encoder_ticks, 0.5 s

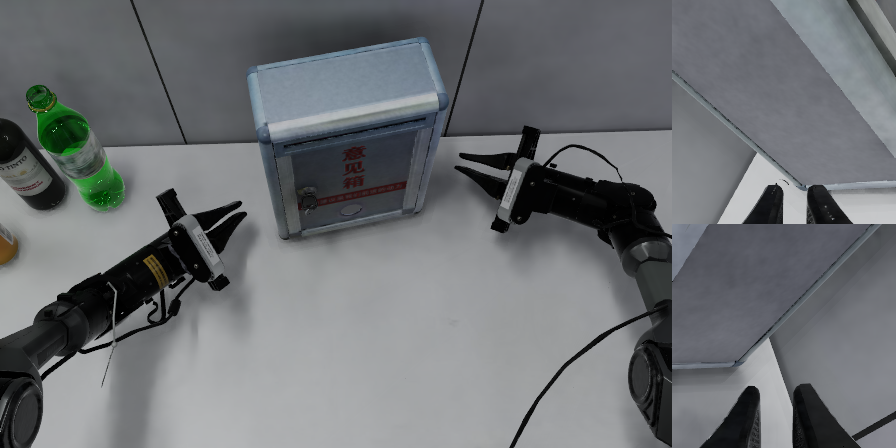R joints -5 157 -123 -93 -61 25, 609 -188 72, 51 82 -27, 75 -27 60, 10. L joints -5 135 -76 52 -51 13, 538 133 74, 70 -66 -27, -66 -43 -62, 9. Camera 150 -12 861, 42 1 -91, -1 -100 -1
1991,3831,651,990,1359,2334,10,1988,3586,1187,2641,1468,2191,9

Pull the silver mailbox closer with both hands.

2036,3873,580,993,1399,2372,10,1956,3630,1098,2635,1511,2160,8
